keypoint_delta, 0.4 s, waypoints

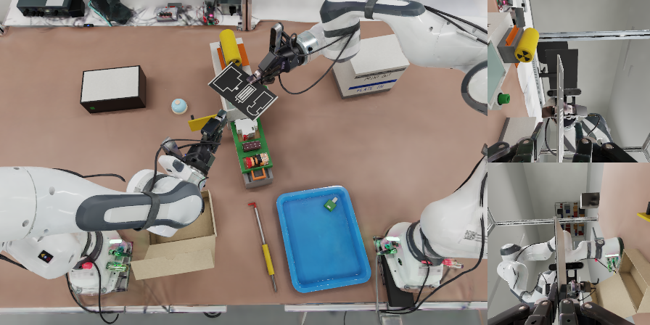R 16 718 530, -80 1 -59, 1 100 0, 3. L -68 715 405, 43 -2 90, 0 -100 -3, 34. Camera 1053, -1 94 35, 100 1 0

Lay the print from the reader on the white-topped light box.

R500500500500504500500495500 L499507518507503495508494495
